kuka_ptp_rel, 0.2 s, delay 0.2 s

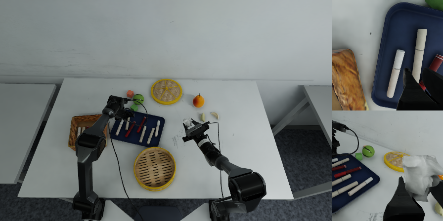R joints 14 87 -28 -15 -42 0, 376 -156 182, 87 43 -23, 47 -87 16, 43. L joints -11 126 -104 3 65 -12, 462 213 63, 12 2 -99, -2 -100 -3, 23. Camera -103 -31 1045, 54 -1 -84, 1 -100 2

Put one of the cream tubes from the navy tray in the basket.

R: GRIP(38.1)
L: PTP_REL {A1 -0.27, A2 0.68, A3 0.01, A4 0.05, A5 -0.59, A6 -0.31}
L: GRIP(22.8)
